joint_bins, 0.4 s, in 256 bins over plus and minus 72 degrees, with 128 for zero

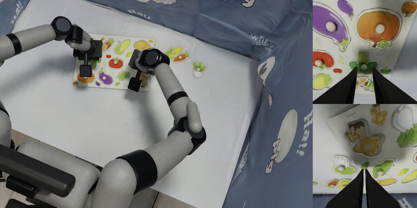R joints -48 20 -61 -77 -67 -36 -59, 497 -27 32, 25 0 -97, 2 100 0, 3. L joints -52 43 -66 -80 -44 -34 -58, 450 184 31, 2 2 -100, -36 93 1, 29. Camera 22 -247 1278, 27 10 -96, 37 -93 1

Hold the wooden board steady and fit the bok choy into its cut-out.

128 129 128 128 129 128 129 52 125 134 125 121 124 126 131 3
